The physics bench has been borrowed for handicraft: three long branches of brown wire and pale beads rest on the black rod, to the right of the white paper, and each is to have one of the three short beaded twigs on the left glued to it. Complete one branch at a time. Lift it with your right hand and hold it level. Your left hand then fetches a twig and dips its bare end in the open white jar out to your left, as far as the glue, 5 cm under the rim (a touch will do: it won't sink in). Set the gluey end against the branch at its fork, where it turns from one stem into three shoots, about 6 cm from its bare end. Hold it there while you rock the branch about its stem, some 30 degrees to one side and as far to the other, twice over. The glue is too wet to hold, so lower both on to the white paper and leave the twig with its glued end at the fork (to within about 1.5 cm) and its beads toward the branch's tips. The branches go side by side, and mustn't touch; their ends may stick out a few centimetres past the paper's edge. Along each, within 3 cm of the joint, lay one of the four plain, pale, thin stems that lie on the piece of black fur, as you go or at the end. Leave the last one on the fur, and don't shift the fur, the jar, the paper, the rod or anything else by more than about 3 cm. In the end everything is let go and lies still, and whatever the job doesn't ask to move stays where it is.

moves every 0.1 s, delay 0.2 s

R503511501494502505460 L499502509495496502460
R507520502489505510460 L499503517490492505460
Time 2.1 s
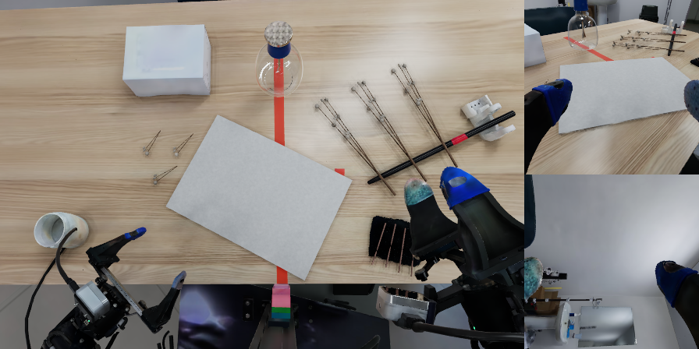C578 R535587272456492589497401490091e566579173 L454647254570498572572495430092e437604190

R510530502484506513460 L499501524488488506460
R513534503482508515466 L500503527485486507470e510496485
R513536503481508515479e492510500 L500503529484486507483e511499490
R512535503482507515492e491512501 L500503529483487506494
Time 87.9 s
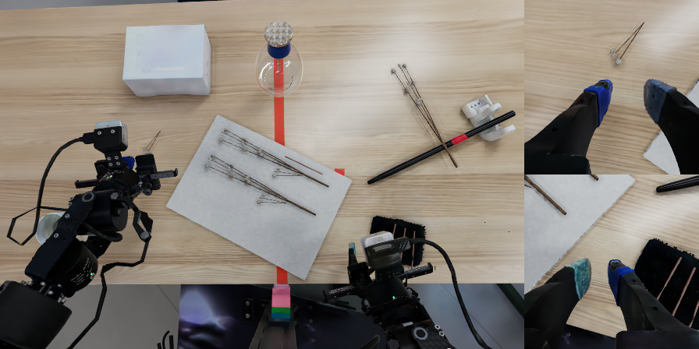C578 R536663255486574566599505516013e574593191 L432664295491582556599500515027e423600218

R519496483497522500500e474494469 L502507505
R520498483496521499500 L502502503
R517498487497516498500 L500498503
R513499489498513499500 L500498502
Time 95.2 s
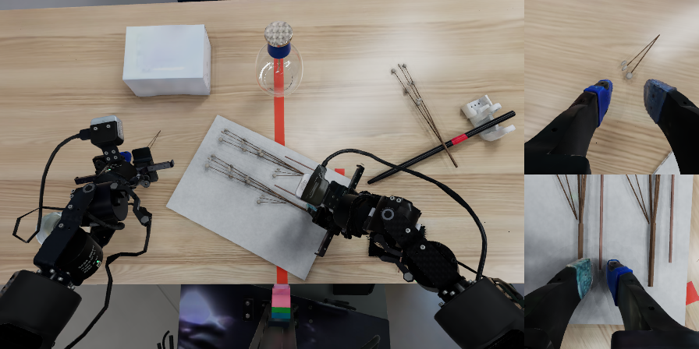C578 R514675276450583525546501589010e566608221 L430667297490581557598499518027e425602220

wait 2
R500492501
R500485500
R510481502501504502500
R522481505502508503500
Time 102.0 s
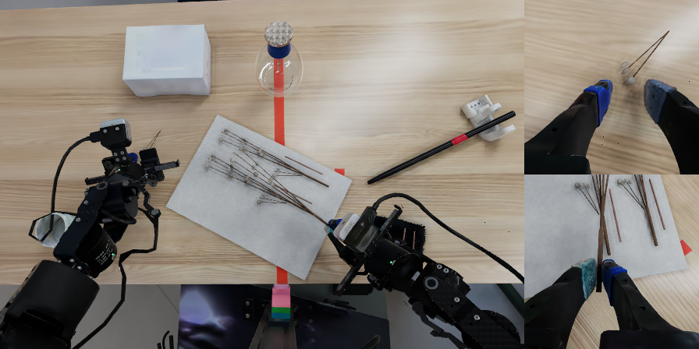C578 R520662264440564547562502578003e579596206 L430674299489582557598499520027e429605223

R498499501 L502500501
hold
hold
hold
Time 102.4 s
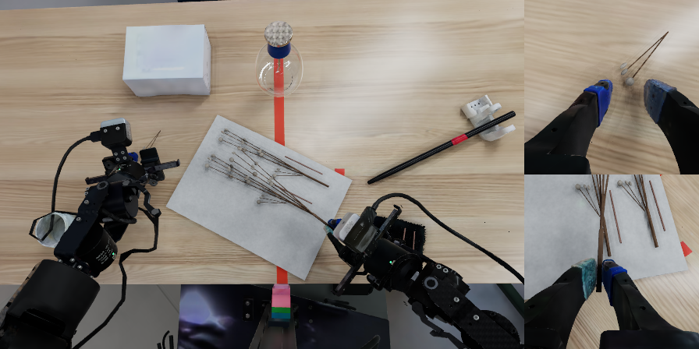C578 R520662265439564547562502578003e579596206 L431674299489581557598499520027e430605224

hold
L500502501
L500504502
L500504502
L500503501
hold
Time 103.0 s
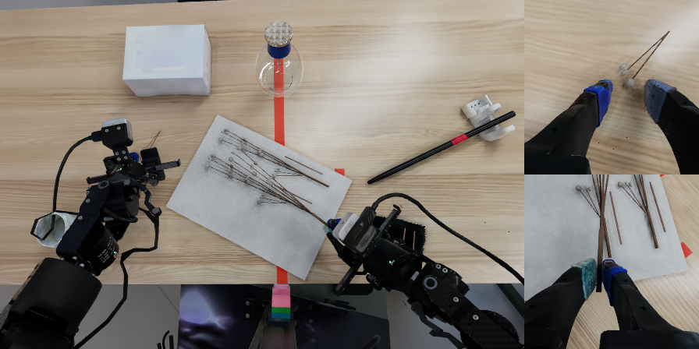C578 R520662265439564547562502578003e579596206 L431675299489582557598499520027e430605224

hold
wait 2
L500500500500499500494
L500500500500499500494
L500500500500500500488
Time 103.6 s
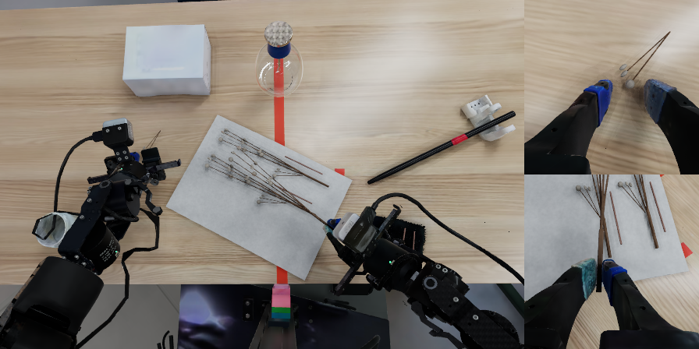C578 R520662265439564547562502578003e579596206 L431675300489581557598499520026e430606224

L499500500500500500488
L499500500500499500490
L498500500500499500493
L500500500500500500495
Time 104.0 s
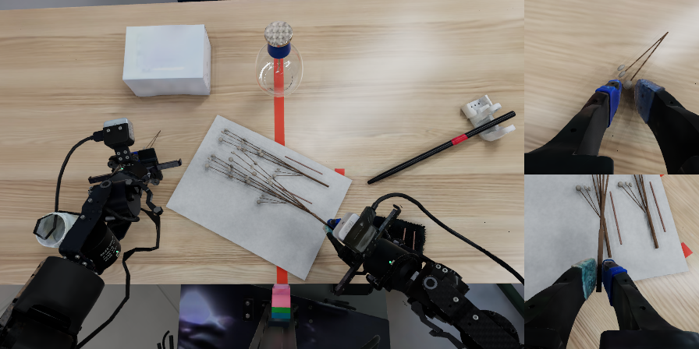C578 R520662265439564547562502578003e579596206 L431675300489581557598499520011e431606225

L500500500500500500495
L500500500500500500495
L500500500500500500495
L500500500500500500504
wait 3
L500492500
L500485500
L491476493496504502500
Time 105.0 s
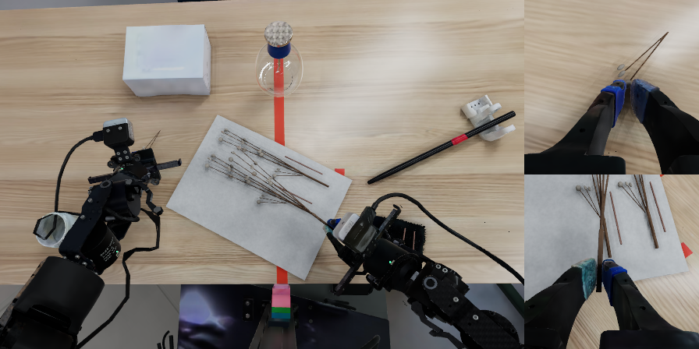C578 R520662265439564547562502578003e579596206 L432675300489582557598499520006e429605224

L481472485491506504500
L469462479487509508500
L464455474484512509500
L460454473483513511500
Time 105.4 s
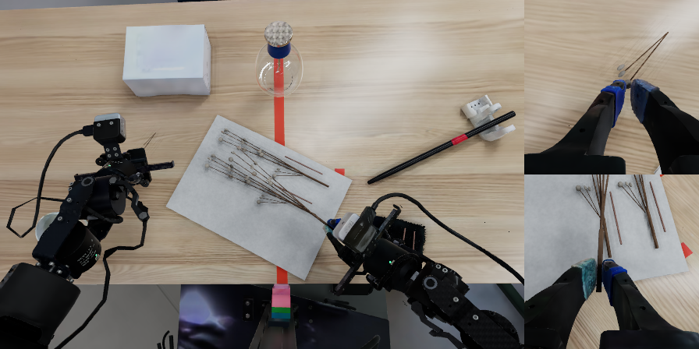C578 R520662265439564547562502578003e579596206 L429666295491587549599503513006e423599222

L459455474483513511500
L460463473484513510500
L458469472484512510500
L458478469483511510500
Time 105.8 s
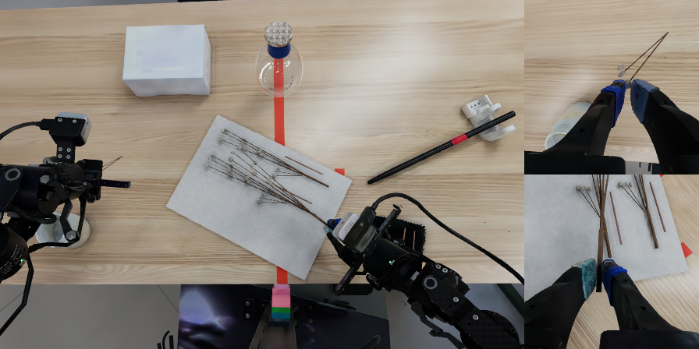C578 R520662265439564547562502578003e579596206 L415649282488596524598515488006e412583219

L459484469484511510500
L462490470484510509500
L465494471485509508500
L472495477488508507500
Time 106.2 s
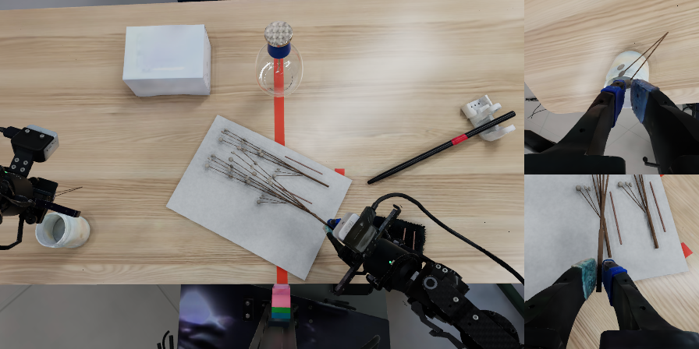C578 R520662265439564547562502578003e579596206 L403643271482598505593519469006e409573217

L475496480490506506500
L484502487494504504500
L489507492496501503500
L496506496
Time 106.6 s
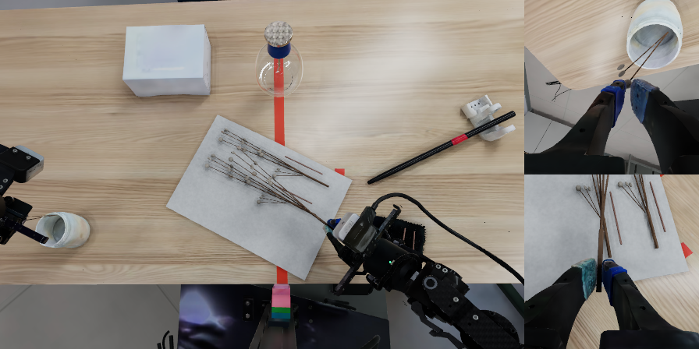C578 R520662265439564547562502578003e579596206 L393642262474596492588520456006e408570216

L500503498
hold
hold
hold
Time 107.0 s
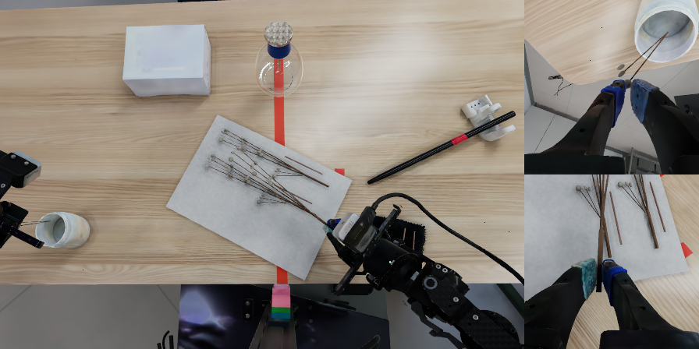C578 R520662265439564547562502578003e579596206 L391643261473596490587520456006e408572217

L504506497499500506500
L508513495499499511500
L515521495498500509500
L515523495498500507500
L512518497499500505500
L510515499
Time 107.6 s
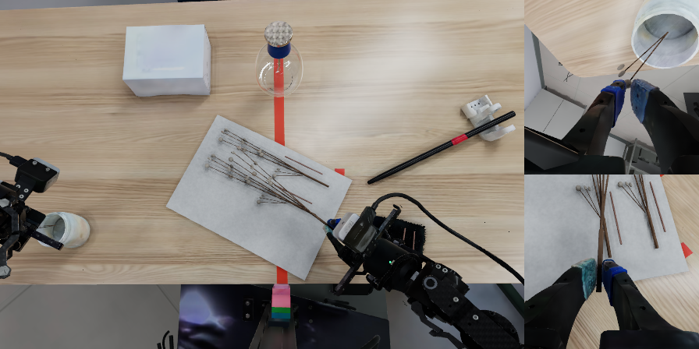C578 R520662265439564547562502578003e579596206 L393649260458590487584533457006e409576218

L507513500
L505512500
L503510500
L503507500
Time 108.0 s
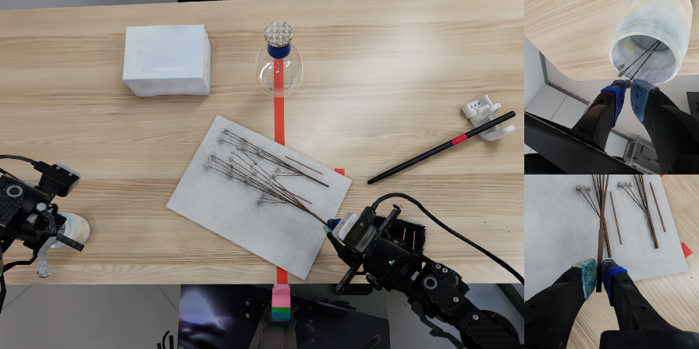C578 R520662265439564547562502578003e579596206 L396654259457589487583534456006e411581219

L502506500
L501508500
L500509500
L501507500e501500504
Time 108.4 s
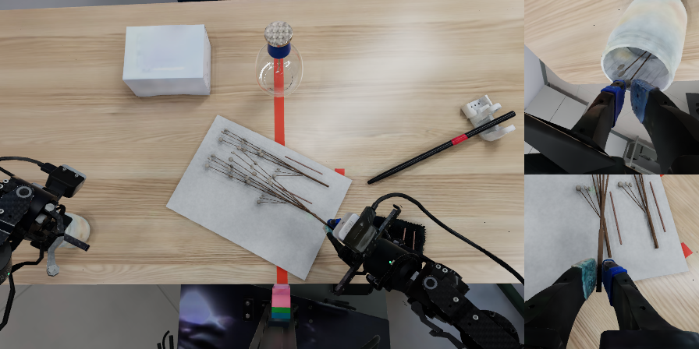C578 R520662265439564547562502578003e579596206 L396656259457589487583534456006e412582220

L502505500e500499504
L503503501
L504503501
L504503501
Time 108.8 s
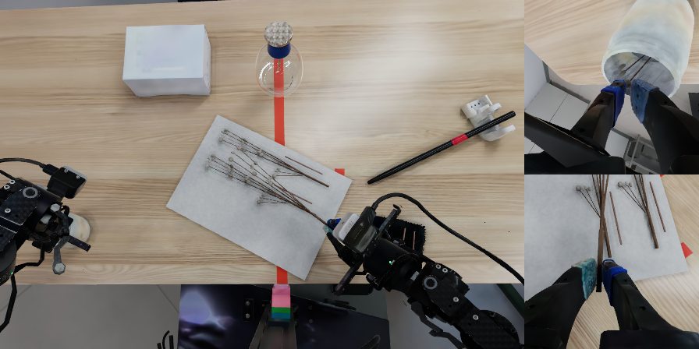C578 R520662265439564547562502578003e579596206 L395657259455588486583535456006e412583220

L504503501
L504503500
L503502500
L503502500
L503502500
L503502500
L503502500
L503502500
L503502500
L503502500
L503502500
L503502500
L502502500
L499499500
L496496500
L491485498
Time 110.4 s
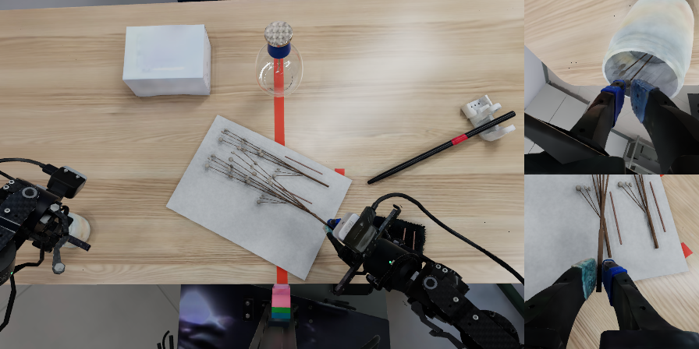C578 R520662265439564547562502578003e579596206 L395658259456589487583535457006e411582220

L486474497
L480466496500500503500
L478463497500499504500
L489463500500500503500
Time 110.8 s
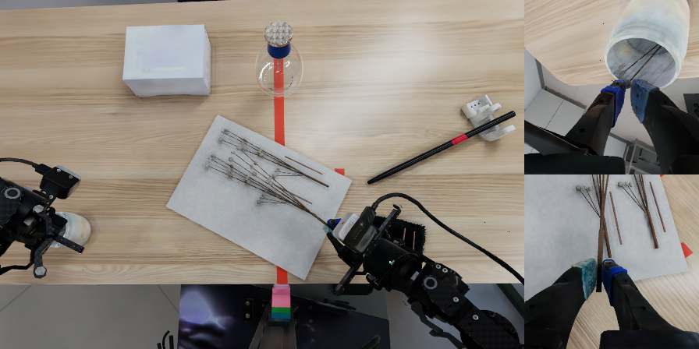C578 R520662265439564547562502578003e579596206 L395653259460591488584531456006e410578219

L501464504500501502500
L523478517503505497500
L538492528505508493500
L551501528506510489500
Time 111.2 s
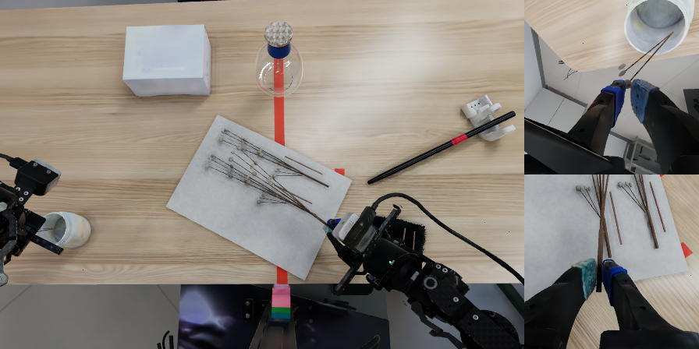C578 R520662265439564547562502578003e579596206 L397642260462592489584530455006e408572218

L557504525508511487500
L558505514508511487500
L558505506508512486500
L558507496507513486500
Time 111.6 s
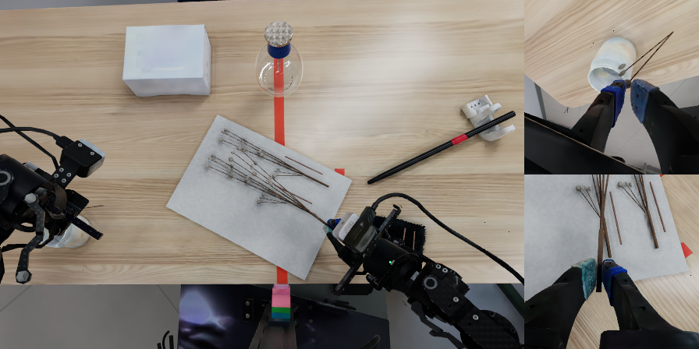C578 R520662265439564547562502578003e579596206 L420644270480598504581519445006e410577220

L556509492506512486500
L556510489506513486500
L556510490507513486500e505512501
L557510489506513486500
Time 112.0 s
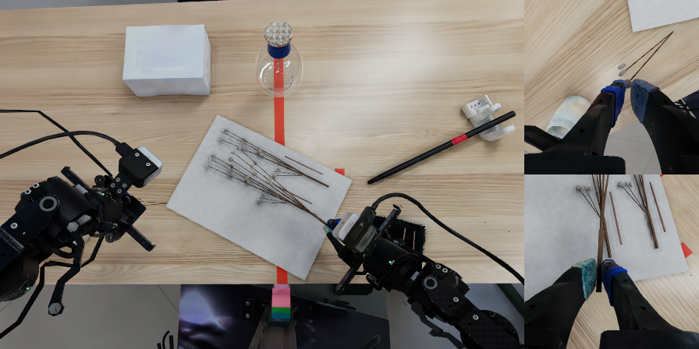C578 R520662265439564547562502578003e579596206 L442647270502599516575509434006e411581220

L556510491507512487500
L557509492508512486500
L559510490507513486500
L552511495506511488500
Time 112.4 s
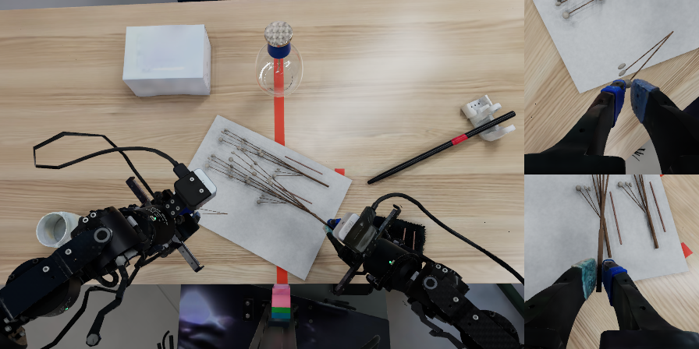C578 R520662265439564547562502578003e579596206 L470652267531592526562501421006e415589220

L546513499505509490500
L534514507504506494500
L527514512503504497500
L517510514503502499500
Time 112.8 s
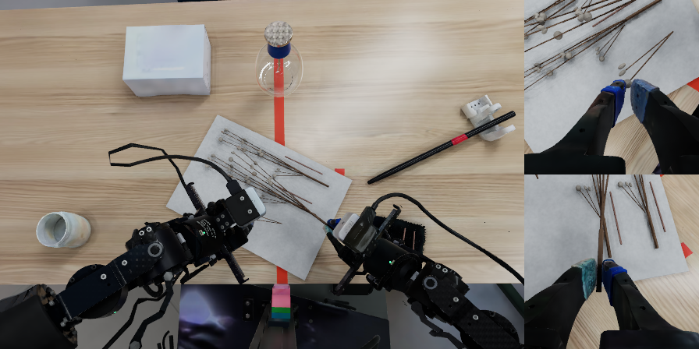C578 R520662265439564547562502578003e579596206 L490656266549583526551497414006e422598222

L512507512
L503504508
L498502505
L495502504502501503500
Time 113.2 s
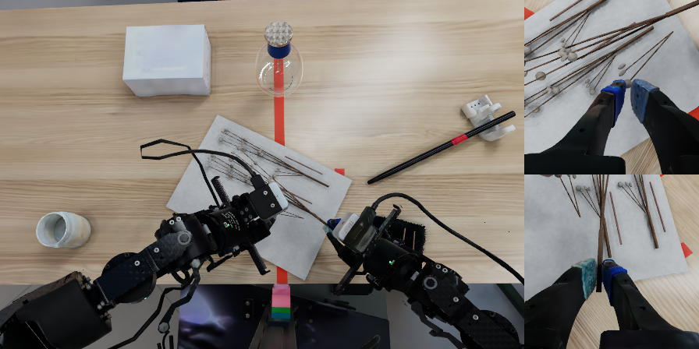C578 R520662265439564547562502578003e579596206 L496659270552581527549497413006e427603224

L494502503501501503500
L494501503
L494502504501500503500
L495501503
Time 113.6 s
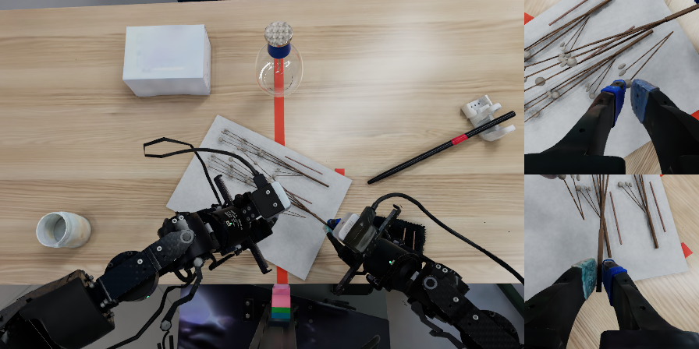C578 R520662265439564547562502578003e579596206 L497659270553581526548497413006e428603225

L496501502
L498500501
hold
hold
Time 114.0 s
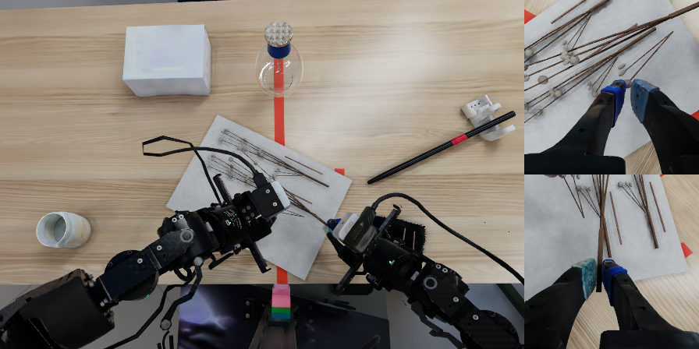C578 R520662265439564547562502578003e579596206 L496660270551582526548498412006e428603225

hold
L503503501500498500500
L505505502500496500500
L505504501500497499500
L506503499500498499500
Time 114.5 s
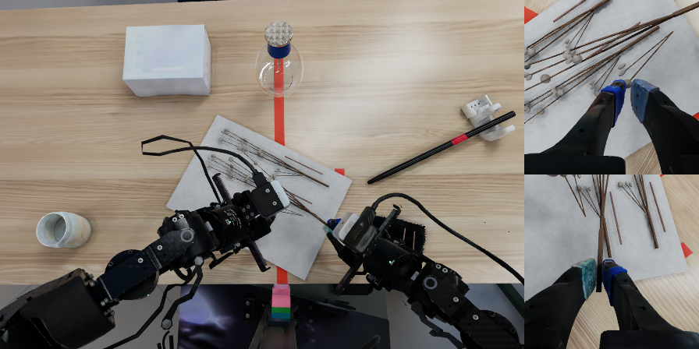C578 R520662265439564547562502578003e579596206 L496660272550582529550499414006e428604225

L506504500
L507503501
L506502501
L505500500
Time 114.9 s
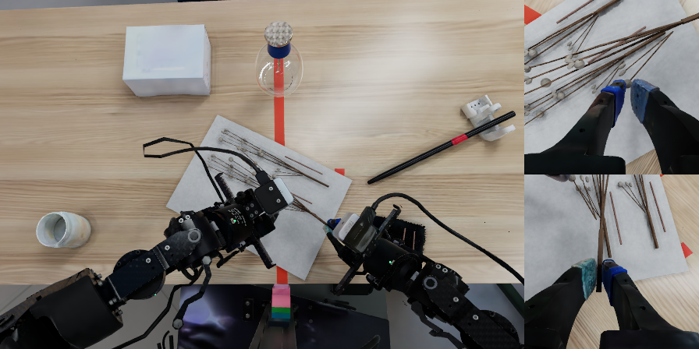C578 R520662265439564547562502578003e579596206 L497662272549582530552499415006e430605225

L504499500
R500500500506500494497 L503500500
R501500501513500489497 L503499500
R498499498515500489497 L502500499
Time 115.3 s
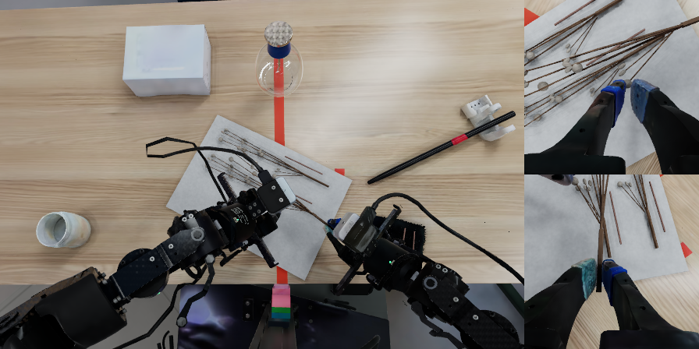C578 R521662266442564550562495578003e579596205 L498662273549582529552499415006e431606225

R498501496514500488497 L503500499
R497499497514501488497 L502500499
R498499497514501489497
R498500497513500489497
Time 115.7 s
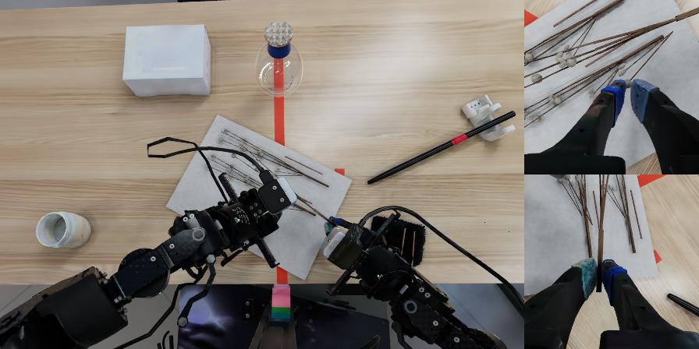C578 R521661267452560564559469574003e577597203 L498662272550582529552499415006e431606225

R500502497512500489497
R500503496500501499497
R500504495489501508497
R500501498486500511497
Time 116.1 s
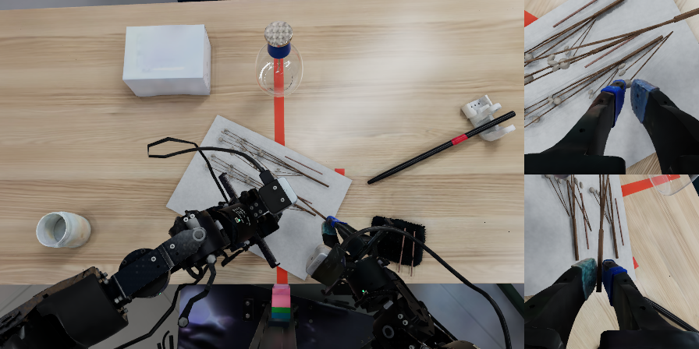C578 R520661266459554574554449567003e575599201 L498662272550582529552499415006e431606225

R500500499485498512497
R500499500485499512497
R500499500486499512497
R500499500486499512497
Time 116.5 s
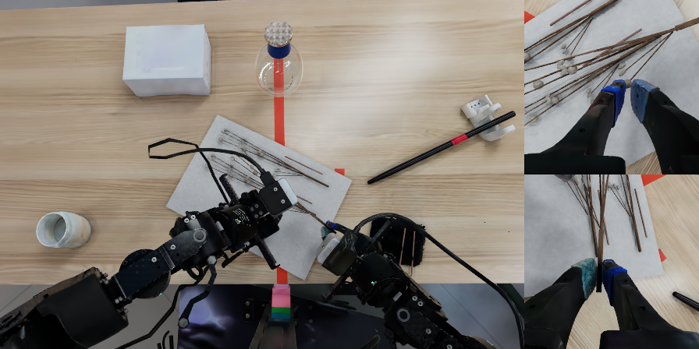C578 R519662265450562561561475575003e577598203 L499662272550582529552499414006e431606225

R500499500486499512497
R500499500486499512497
R500499499485499512497
R500500499485499513497e499503506
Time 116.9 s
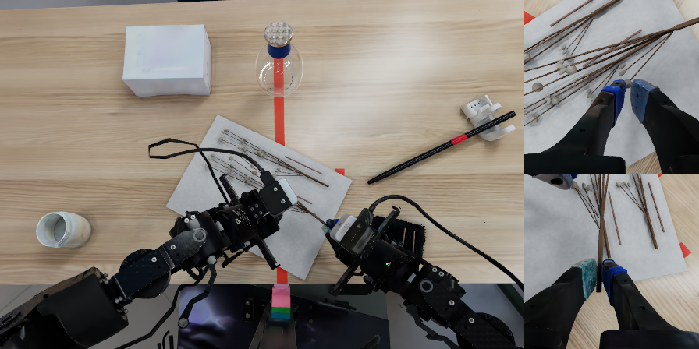C578 R519662265439564547563503577003e578597206 L499662272550582529552499414006e431606225

R500500498485499513497e498504507
R500500499484500513497
R501501500485500511497
R502502500486500510497
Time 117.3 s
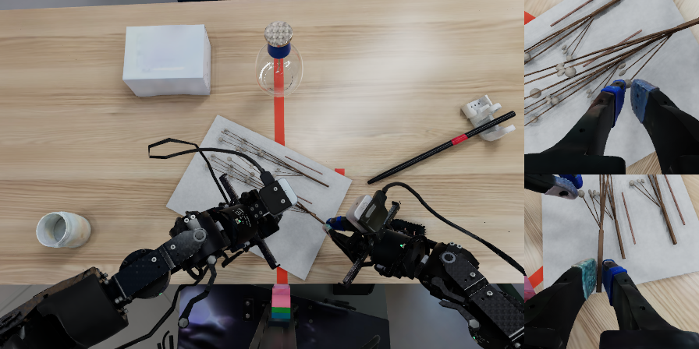C578 R519661264425559530558536573003e578598210 L499662272550582529552499415006e431606225

R501502499486500511497
R501503500498500501497e505496510
R502503501509500491497e509491503
R502501497513498487497
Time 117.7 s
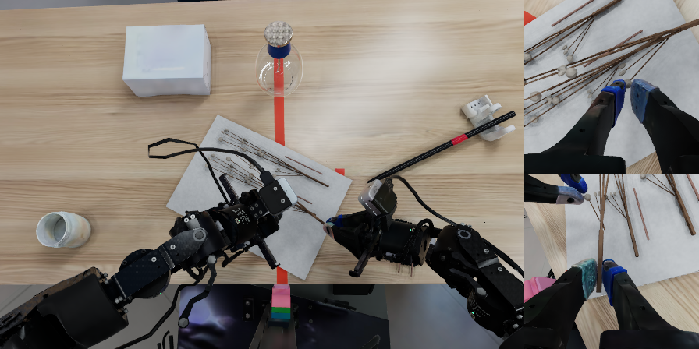C578 R519661264419554522553553566003e578599213 L499662272550582529552499415006e431606225

R501500498515499487497
R499500496515499488497
R500499498515500488497
R500499498514500488497
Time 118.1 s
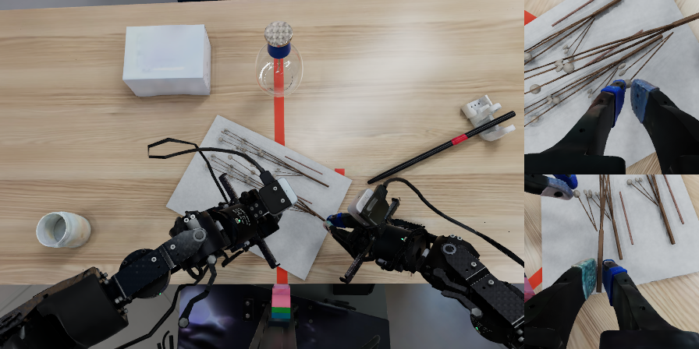C578 R519662266430561536560525576003e580596212 L498662272550582529552499415006e431606225

R499499497514500488497
R499499497515500488497
R499499497514500488497
R498499497514500489497
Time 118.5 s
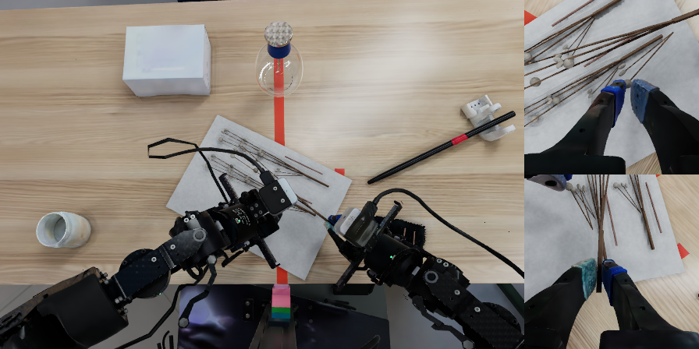C578 R521662266442564551563495578003e580596208 L498662272550582529552499415006e431606225

R498500497514500488497
R498501496514500488497
R498500497514500489497
R499501497513500489497
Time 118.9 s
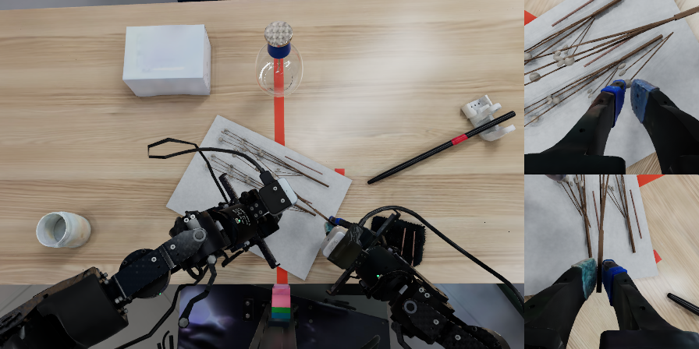C578 R520661267451560564559469574003e578597206 L498662272550582529552499415006e431606225

R501502497512501488497
R500503496500501498497
R499503496489501509497
R499500499486499512497
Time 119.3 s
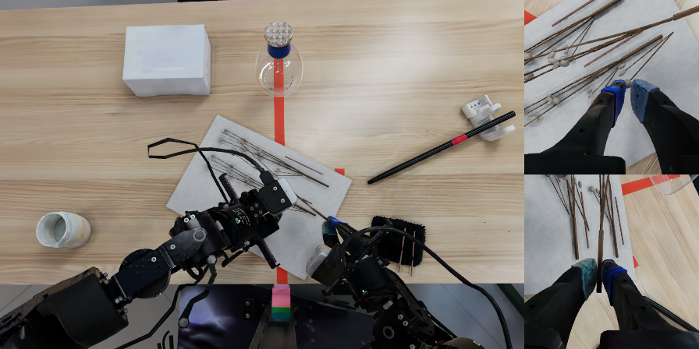C578 R520661266459555573555451568003e576598204 L498662272550582529552499415006e431606225

R500499499486498512497
R500499499486499512497
R500499500485500512497
R500499500485499512497
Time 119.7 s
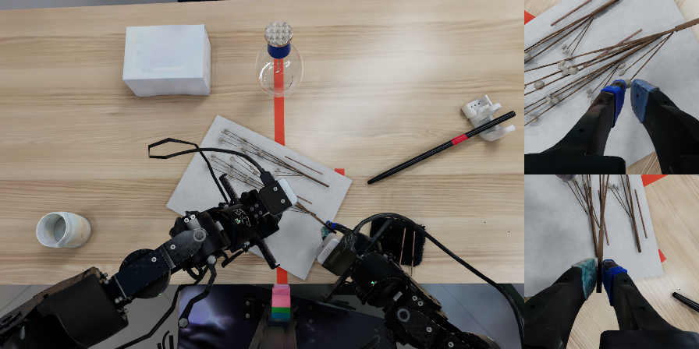C578 R519662265449562560562478576003e578597206 L499662272550582529552499414006e431606225

R500499500486499512497
R501499500486499512497e501500503
R500499499485499512497
R500500498485499512497
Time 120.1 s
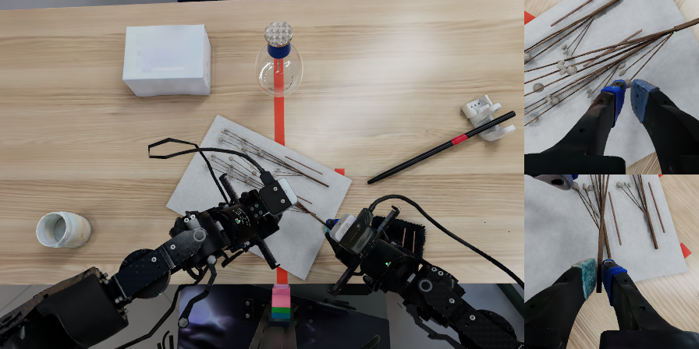C578 R519662265437564545563507578003e580596208 L499662272550582529552499414006e431606225

R500501499485499513497
R501501499485499513497
R503502501485501511497
R502502500485501510497
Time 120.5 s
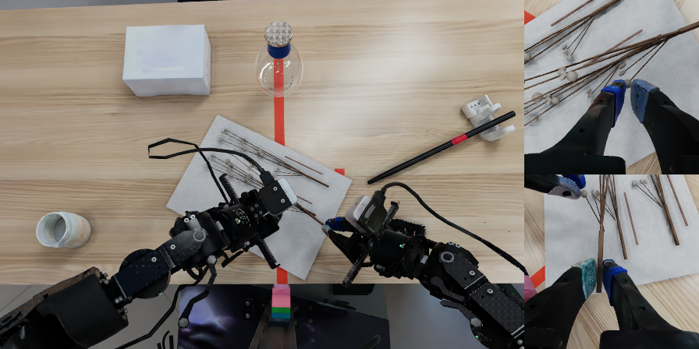C578 R519661264426560532558533574003e580597211 L499662272550582529552499415006e431606225

R501502500486500510497
R501502500498499501497e504497509
R502503500510500491497e508491501
R501501497514499488497
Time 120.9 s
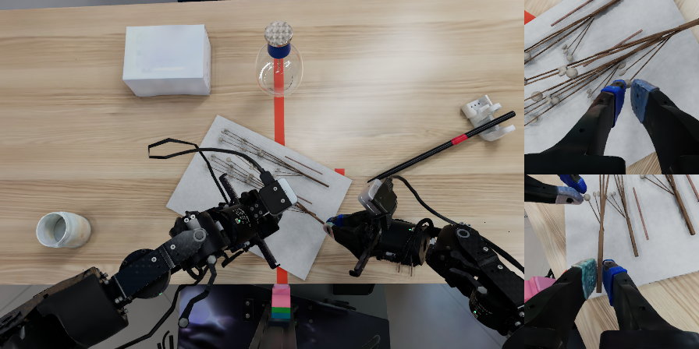C578 R519662265419554523554552566003e579598214 L498662272550582529552499415006e431606225

R499499498514499488497
R499500496514499488497
R500498498515500488497
R500499497514500488497
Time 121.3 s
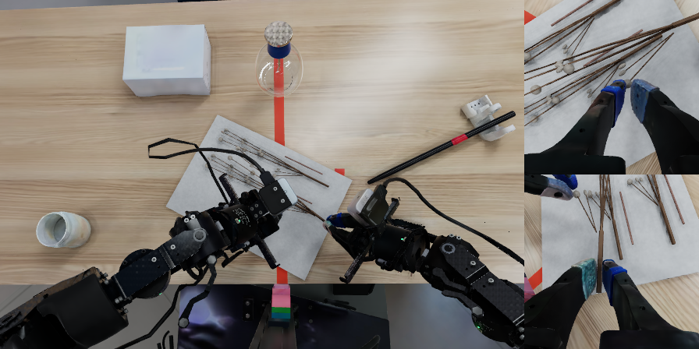C578 R519662266430561536560525576003e581596213 L498662272550582529552499415006e431606225

R499499497514500488497
R499500497508500493497
R498500496
hold
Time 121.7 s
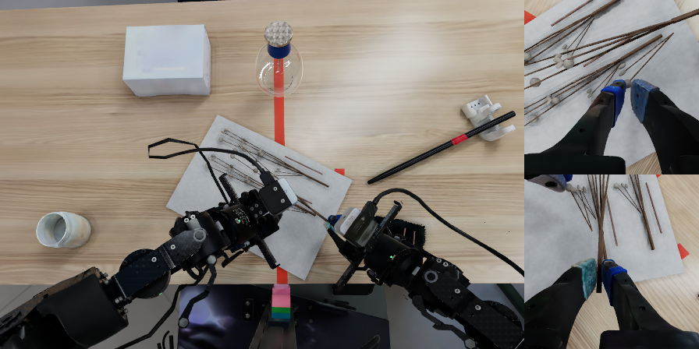C578 R520662266439564547563502578003e581595210 L498662272550582529552499415006e431606225

R500500498
R500500498
R500500498
hold
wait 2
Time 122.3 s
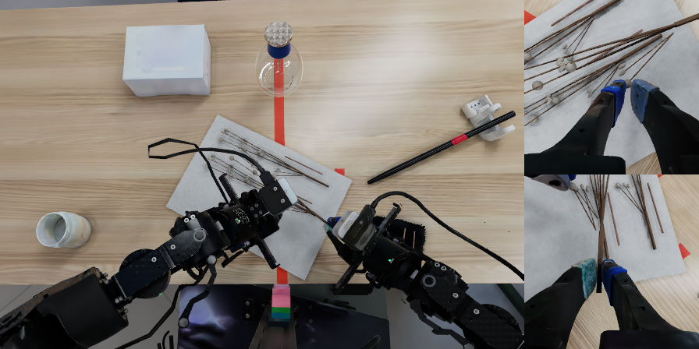C578 R520662265439564548563501578003e580595210 L499662272550582529552499415006e430605224

R488505495500496501497 L487505493500495500500
R477510491501492501497 L475510486500491500500
R480509492499493501497 L478510487499494501500
R481508493499493502497 L478509488499495501500
R480508495501493501497 L476508489500493501500
R478510491499493501497 L474510485499493502500
